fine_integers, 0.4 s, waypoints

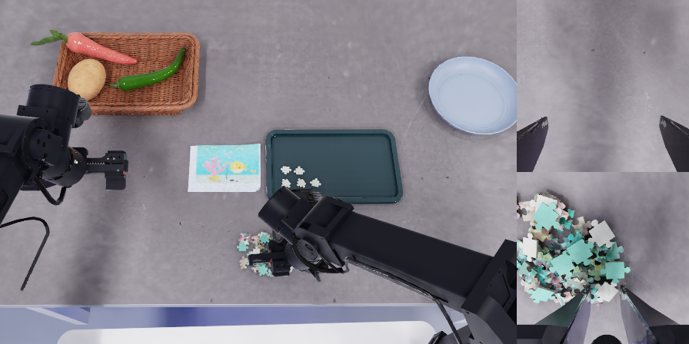R 186 -78 17, 1 13 -99, 9 -99 -13, 23. L 312 264 139, 24 0 -97, -1 -100 0, 87. Camera -4 -3 848, 41 -2 -91, -3 -100 1
18648,-7820,1733,-30040,-1360,-221,2278,31170,26416,13875,-31193,176,-3722,8689

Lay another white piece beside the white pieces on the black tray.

18658,-7790,1530,-30039,-1351,-222,2252,31175,26410,13889,-31181,176,-3726,8780
